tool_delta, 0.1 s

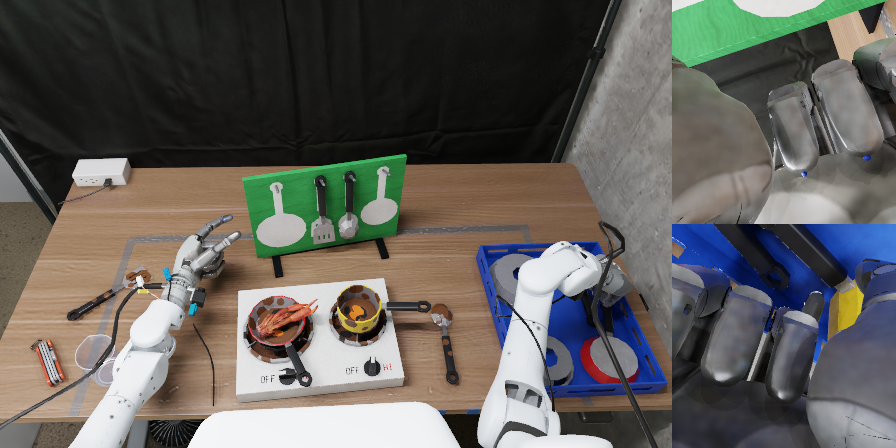R 570 969 652, 0 100 6, -100 0 -1, 29, tips -63 -143 232, -59 -181 233, -30 -144 134, -9 -147 130, 10 -154 122. L -221 861 730, 92 -9 39, -31 47 83, 95, tips -74 115 223, -77 229 222, -30 153 127, -9 155 124, 10 161 115. Camera 1013, 0 75 66, 100 0 0

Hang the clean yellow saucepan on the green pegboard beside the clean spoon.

R494488518500500500503t500499500i500501500m500500500
